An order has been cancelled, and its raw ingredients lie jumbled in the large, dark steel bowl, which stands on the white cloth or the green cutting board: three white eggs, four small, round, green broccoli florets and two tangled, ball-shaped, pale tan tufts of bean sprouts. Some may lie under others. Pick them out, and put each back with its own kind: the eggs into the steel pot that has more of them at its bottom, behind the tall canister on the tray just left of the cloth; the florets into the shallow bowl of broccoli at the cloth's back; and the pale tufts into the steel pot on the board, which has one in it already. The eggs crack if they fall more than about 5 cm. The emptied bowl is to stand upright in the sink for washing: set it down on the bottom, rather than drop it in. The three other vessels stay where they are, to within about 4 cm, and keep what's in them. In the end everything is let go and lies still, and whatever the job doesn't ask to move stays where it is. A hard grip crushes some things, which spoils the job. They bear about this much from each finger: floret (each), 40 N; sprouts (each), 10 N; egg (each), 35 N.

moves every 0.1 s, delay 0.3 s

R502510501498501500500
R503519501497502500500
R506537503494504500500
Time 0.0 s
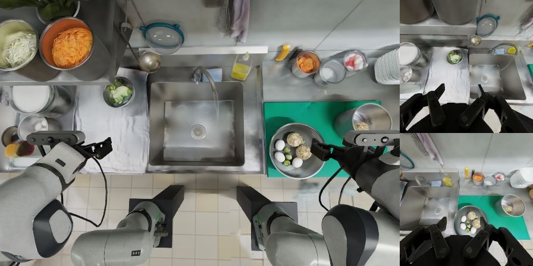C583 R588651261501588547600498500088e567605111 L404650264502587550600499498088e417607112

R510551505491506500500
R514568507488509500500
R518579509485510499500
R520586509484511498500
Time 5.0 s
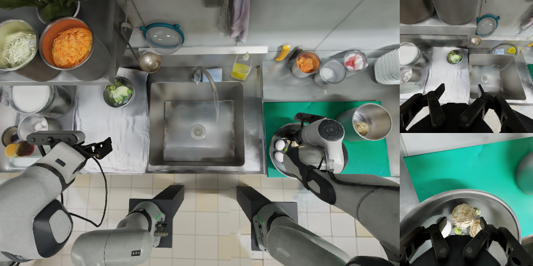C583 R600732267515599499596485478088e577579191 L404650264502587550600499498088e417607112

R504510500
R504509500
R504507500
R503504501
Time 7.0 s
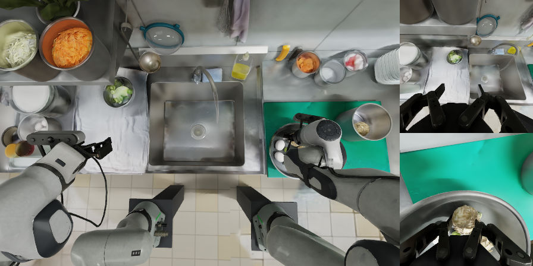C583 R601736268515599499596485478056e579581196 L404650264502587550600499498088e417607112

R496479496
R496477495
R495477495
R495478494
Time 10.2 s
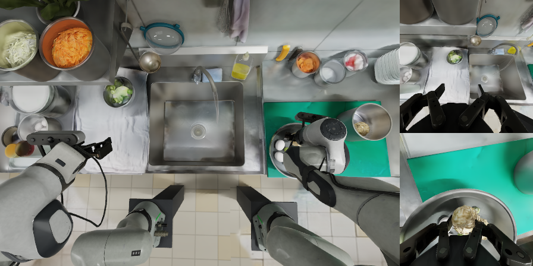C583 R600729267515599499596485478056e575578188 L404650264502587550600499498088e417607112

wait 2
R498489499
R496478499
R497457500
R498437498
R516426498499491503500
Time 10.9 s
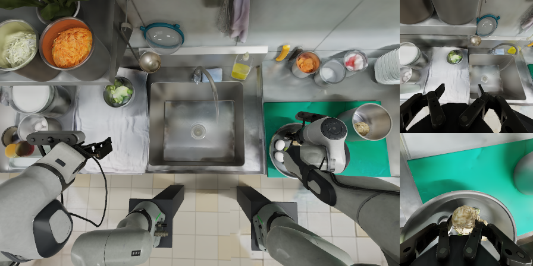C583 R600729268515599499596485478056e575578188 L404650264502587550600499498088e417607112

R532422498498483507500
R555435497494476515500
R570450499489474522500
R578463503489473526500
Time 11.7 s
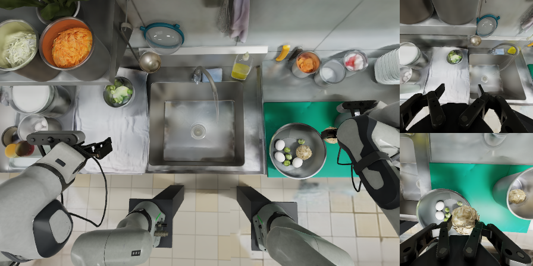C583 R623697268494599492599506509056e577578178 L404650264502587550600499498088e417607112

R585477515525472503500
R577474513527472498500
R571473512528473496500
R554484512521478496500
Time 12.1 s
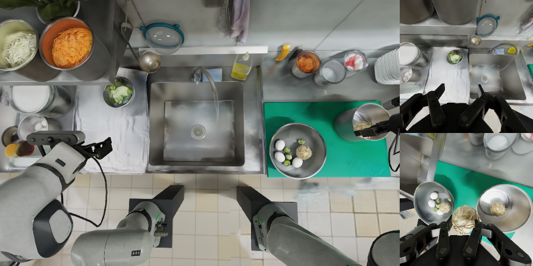C583 R651693273479598497590521538056e589582194 L404650264502587550600499498088e417607112

R542496513515482497500
R524518516508489498500
R511535520504494499500
R501539519502497500500
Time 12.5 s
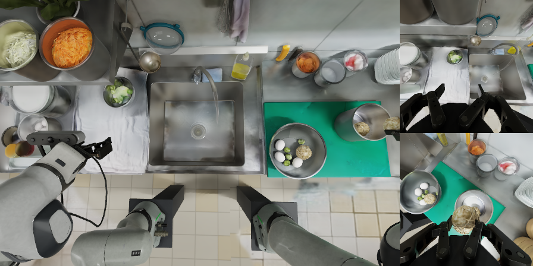C583 R672686276479596518577504564056e595584196 L404650264502587550600499498088e417607112

R496535516
R495520511
R495506506
R496496504
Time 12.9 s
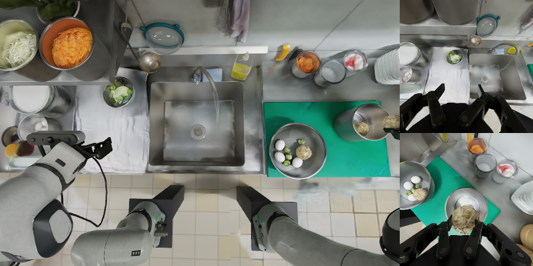C583 R677696280480596521572500569056e599587201 L404650264502587550600499498088e417607112

R496492503
R496492503
R496492503
R496492502
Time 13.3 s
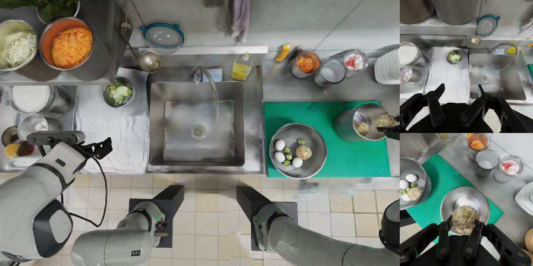C583 R677701281479596521572501569056e601589204 L404650264502587550600499498088e417607112

R496493501
R495494500
R495496499
R496499498
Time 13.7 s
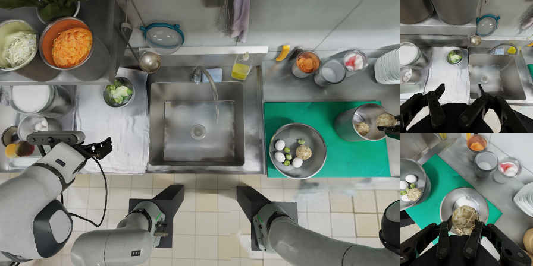C583 R677700282479595522572500569056e601589204 L404650264502587550600499498088e417607112

R496501497
R497502497
R498502497
R499501498
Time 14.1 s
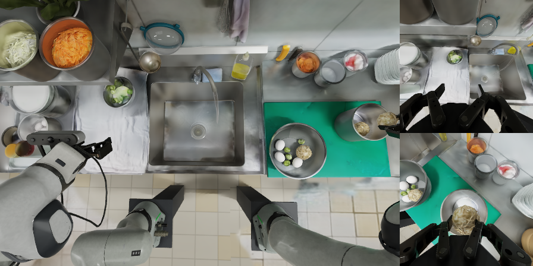C583 R676699283479595523572499570056e600589203 L404650264502587550600499498088e417607112

hold
hold
hold
hold
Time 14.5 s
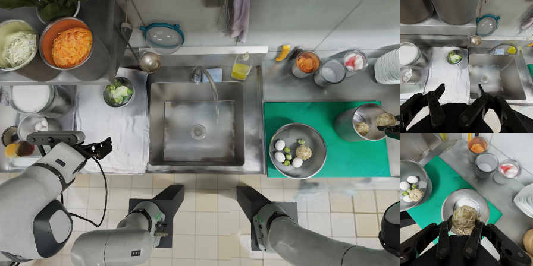C583 R675699282479595522572500570056e600589203 L404650264502587550600499498088e417607112

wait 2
R498511502
R496522504
R494535508
R495546511
R496553514
R497557516
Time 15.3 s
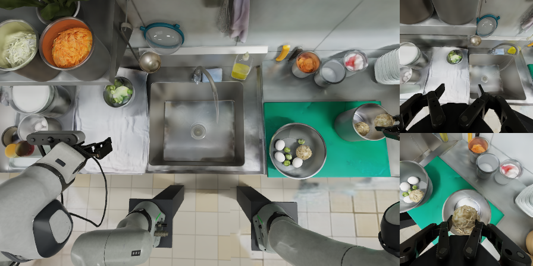C583 R674701282478595522572500569056e600589204 L404650264502587550600499498088e417607112

R498558517
R498558517
R498556516
R498555516
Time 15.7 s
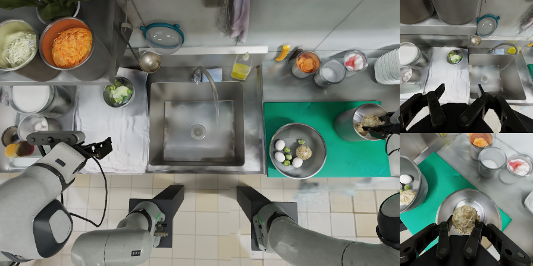C583 R670714284478595523572500569056e601591208 L404650264502587550600499498088e417607112

R499547514
R500539512
R502526509
R505517508
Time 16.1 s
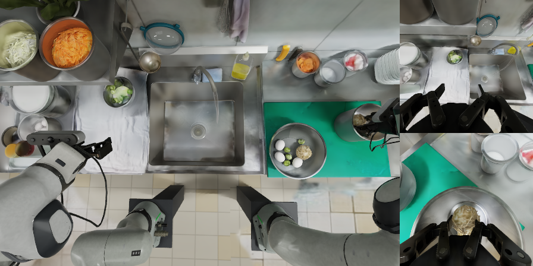C583 R667728287478595522572500569056e604596214 L404650264502587550600499498088e417607112

R506510507
R507508508
R507508508
R507508508
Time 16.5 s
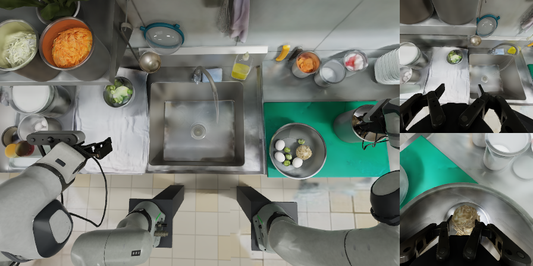C583 R666734288478595521572501569056e606599217 L404650264502587550600499498088e417607112

R506508507
R505507505
R504505502
R503503500
R502501499
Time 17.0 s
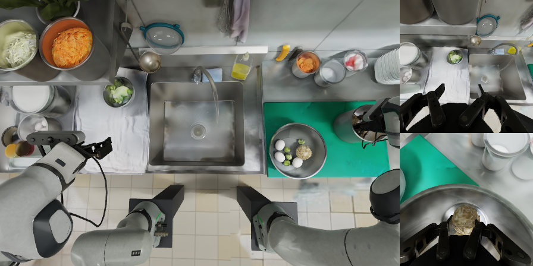C583 R666735290479595522572500570056e606600217 L404650264502587550600499498088e417607112

hold
hold
hold
hold
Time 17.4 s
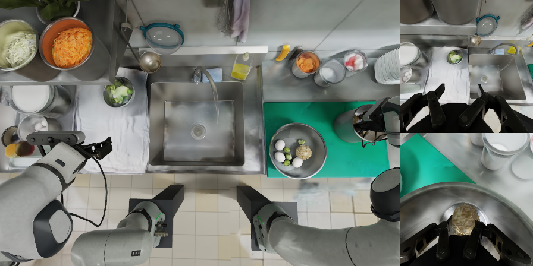C583 R667736290479595522572500570056e607601218 L404650264502587550600499498088e417607112

R500500499499500500508
R500500499499500500508
R500500499499500500508
hold
R502489497
R504478494
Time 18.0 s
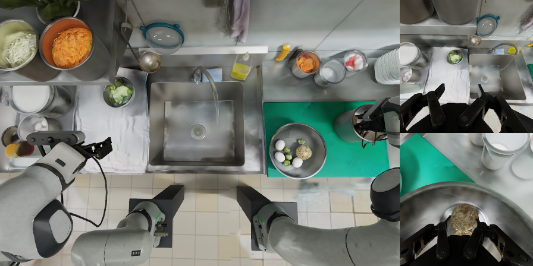C583 R667736290479595522572500570064e607601218 L404650264502587550600499498088e417607112

R508458489
R510439483
R508418477
R504406473
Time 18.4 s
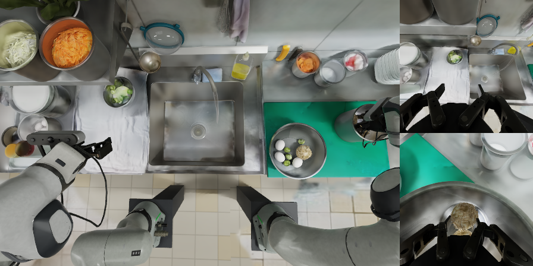C583 R669735290479595523572499570064e607600217 L404650264502587550600499498088e417607112

R490418473494508502500
R477436474489516503500
R464460478483525503500
R455477481479531503500
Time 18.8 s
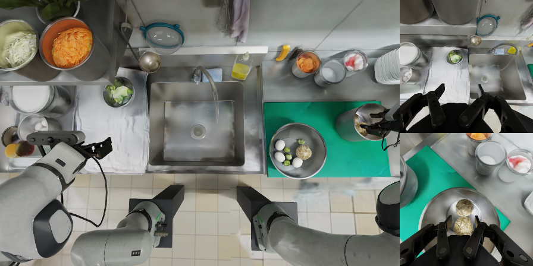C583 R674715287479595523572499570064e604594211 L404650264502587550600499498088e417607112

R447487483477535501500
R443491482476537500500
R441491481477538498500
R442490479477538497500
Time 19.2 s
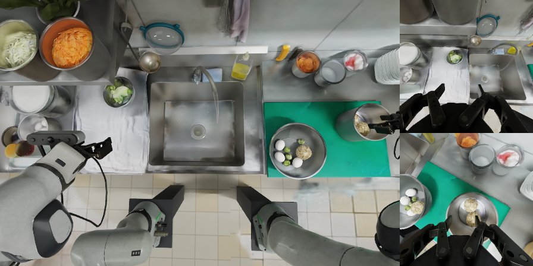C583 R669702284481597516584508553064e598588204 L404650264502587550600499498088e417607112

R443488478478538494525
R444488477478539493525
R445488478479539491524
R446488478480538489512
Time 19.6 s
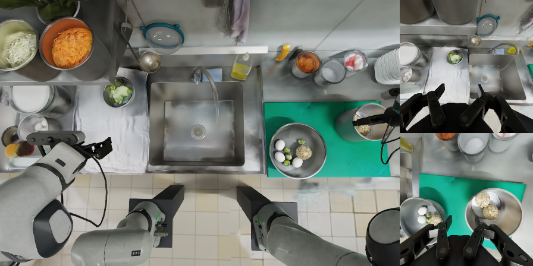C583 R652701282486599497599515509064e590585201 L404650264502587550600499498088e417607112

R447489478480537487500
R447489479480537485500
R449490479481537483500
R452491479481536482500
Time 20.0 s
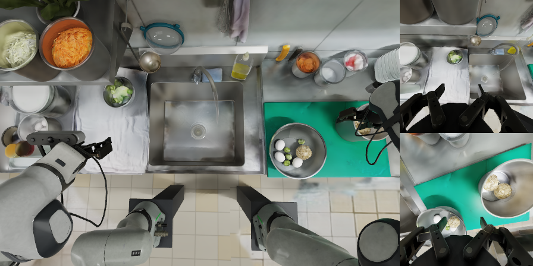C583 R637699279489598481594504467088e585583199 L404650264502587550600499498088e417607112

R459495477482534481500
R466499476483533480500
R473510472487524483500
R476521469490516487500
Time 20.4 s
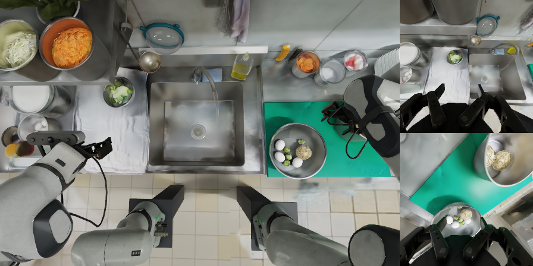C583 R621698276493594466574482435088e581582199 L404650264502587550600499498088e417607112

R484535465493508492500
R491544463496504494500
R498542467498502495500
R501536470498501495500
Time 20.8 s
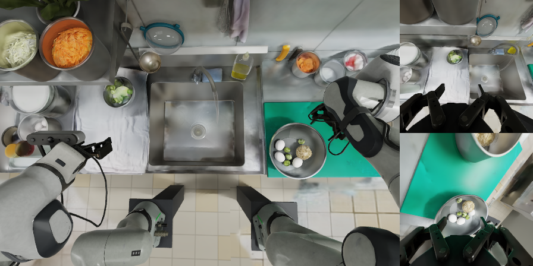C583 R611702271495590457553465422088e579582200 L404650264502587550600499498088e417607112

R503521479498500496500
R505510485499500496500
R506502490499500496500
R506500492499500496500
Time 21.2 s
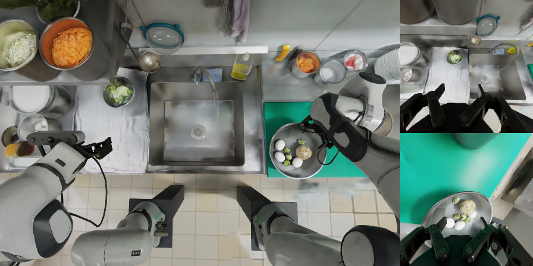C583 R609713264496589455550463422088e579582201 L404650264502587550600499498088e417607112

R506499492499500496500
R506499492499500496500
R504499493499500497500
R501499494
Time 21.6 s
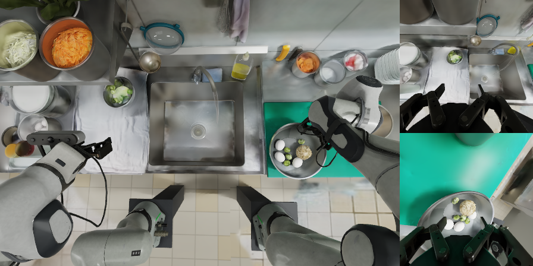C583 R608716263496589455550463422088e579582201 L404650264502587550600499498088e417607112

R500498496
R499498498
R498497499
R498497499
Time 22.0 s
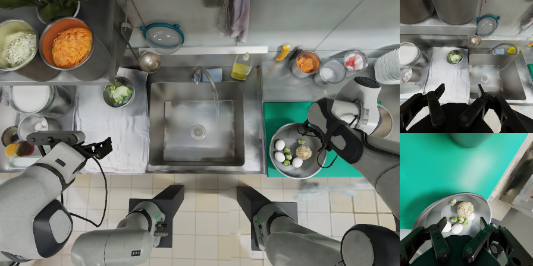C583 R610717261499589454549460422088e579582201 L404650264502587550600499498088e417607112

R498497500
R499498500
hold
hold
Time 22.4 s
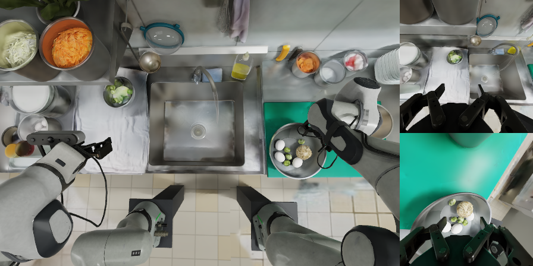C583 R610716261499589454549460422088e579582200 L404650264502587550600499498088e417607112

hold
hold
hold
hold
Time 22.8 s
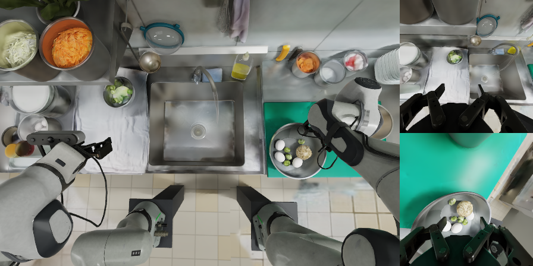C583 R610716261499589454549461422088e579582200 L404650264502587550600499498088e417607112

R500503499
R500506498
R499507497
R500508497
R500509497
R500508498
R500509498
R500510497
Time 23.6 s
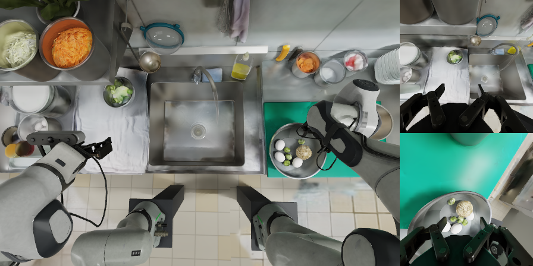C583 R610717259499589454549461422088e579582200 L404650264502587550600499498088e417607112

R500510498
R501511498
R501511498
R501510498
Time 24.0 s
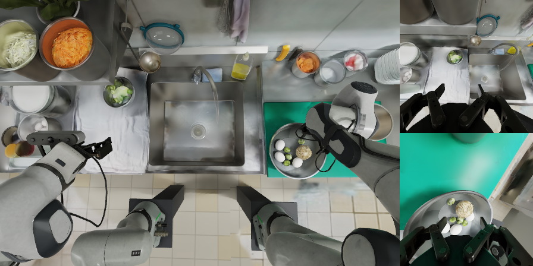C583 R609719258499589455549461422088e579582200 L404650264502587550600499498088e417607112

R501511498
R502512498
R502513498
R502514498
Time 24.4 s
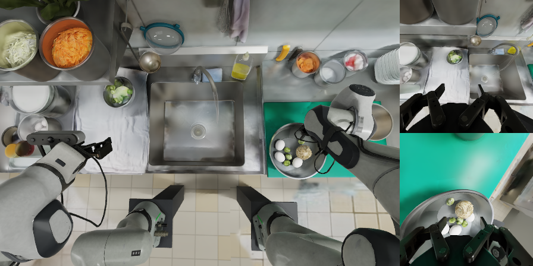C583 R609720257499589455549461422088e579582200 L404650264502587550600499498088e417607112

R502515497
R503514498
R503515498
R503515498
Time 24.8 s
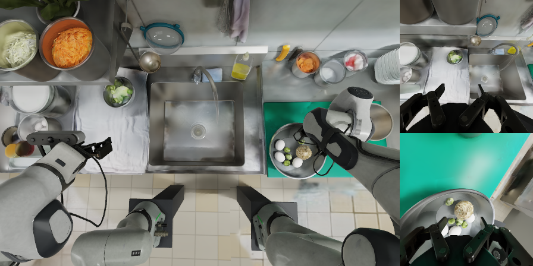C583 R609722256499589455549462422088e579582200 L404650264502587550600499498088e417607112

R503515498
R503515498
R503516498
R503515498
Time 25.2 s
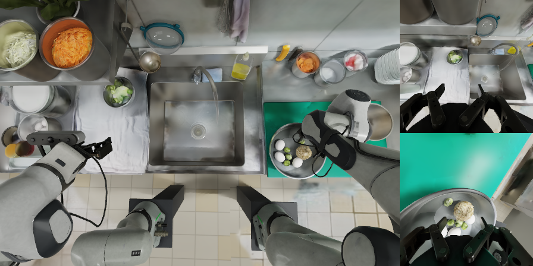C583 R609725255499589455549462422088e579582200 L404650264502587550600499498088e417607112

R503515497
R504515497
R504515497
R504515497
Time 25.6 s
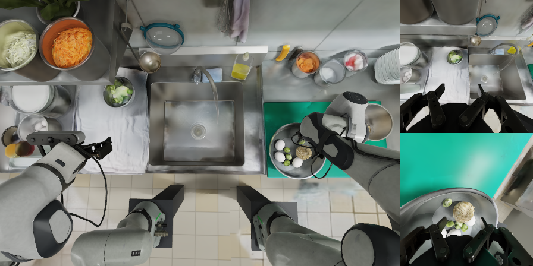C583 R608727254499589455549462422088e579582201 L404650264502587550600499498088e417607112

R503516497
R503515497
R504516497
R504516497
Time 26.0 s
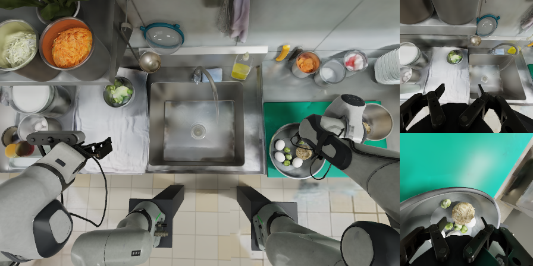C583 R608729252499589455549462422088e580583202 L404650264502587550600499498088e417607112

R504515497
R504515497
R504515497
R504515497
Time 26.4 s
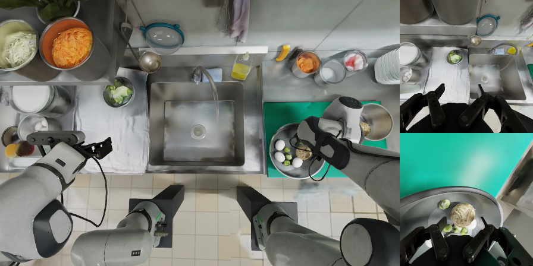C583 R608732251499589455549461422088e580583203 L404650264502587550600499498088e417607112

R504513498
R504511499
R504509500
R504508500
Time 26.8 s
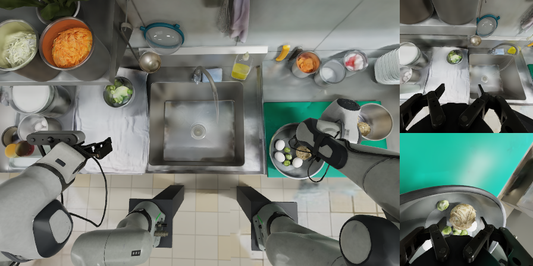C583 R608734250499589455549461422088e580584204 L404650264502587550600499498088e417607112

R504506500499501500468
R504504501499501500468
R503502502500500500468
R502500503500500500483
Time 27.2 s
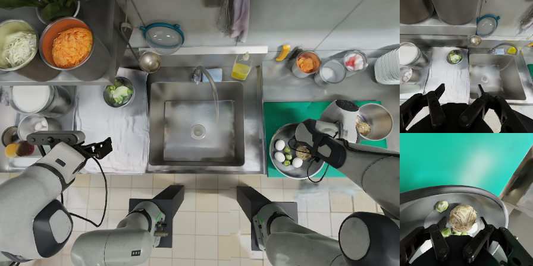C583 R608736250499589455549461422088e580584205 L404650264502587550600499498088e417607112

R500499503
R500499502
R499497503
R499494503
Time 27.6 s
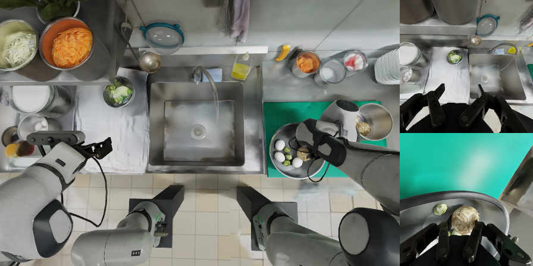C583 R609737250499589454549461422056e581585207 L404650264502587550600499498088e417607112

R499492503
R499490503
R498488502
R498488501
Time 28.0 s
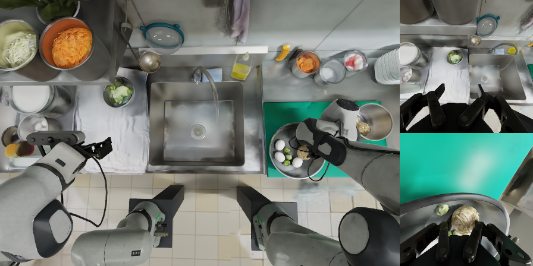C583 R610736251499589455549461422056e581585207 L404650264502587550600499498088e417607112

R498487501
R497486501
R497485500
R497484501
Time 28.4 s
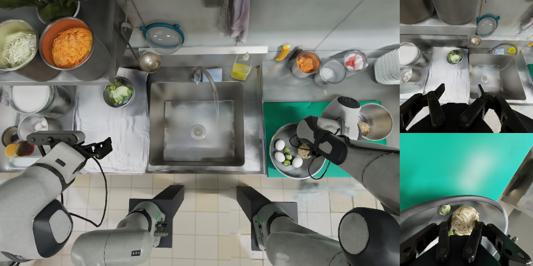C583 R610735253499589455549461422056e581585207 L404650264502587550600499498088e417607112

R496483501
R496483500
R495485499
R495486497
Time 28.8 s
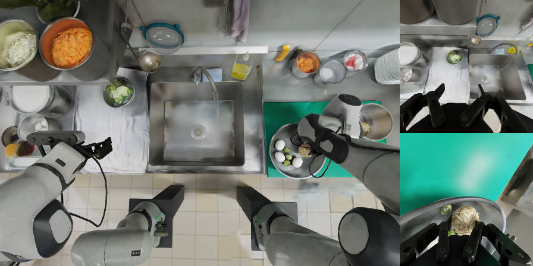C583 R610733254499589454549460422056e580585207 L404650264502587550600499498088e417607112

R495487496
R495488496
R495488496
R495488496
